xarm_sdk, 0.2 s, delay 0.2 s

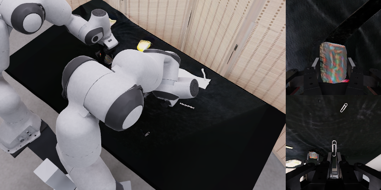R 459 -132 147, -2 76 -65, -100 -2 1, 7. L 569 208 30, 0 0 -100, -98 19 0, 43. Camera -70 -540 1130, 43 33 -84, 60 -80 0
right.set_servo_cartesian([458.8, -132.4, 146.8, 179.4, 49.3, -89.4])
right.set_gripper_position(67)
left.set_servo_cartesian([568.5, 208.1, 29.8, 179.9, -0.2, -100.9])
left.set_gripper_position(431)

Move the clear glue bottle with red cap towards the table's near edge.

right.set_servo_cartesian([441.1, -41.5, 187.5, 180.4, 77.5, -89.2])
right.set_gripper_position(3)
left.set_servo_cartesian([503.8, 197.2, 69.4, 179.9, 0.0, -119.6])
left.set_gripper_position(31)
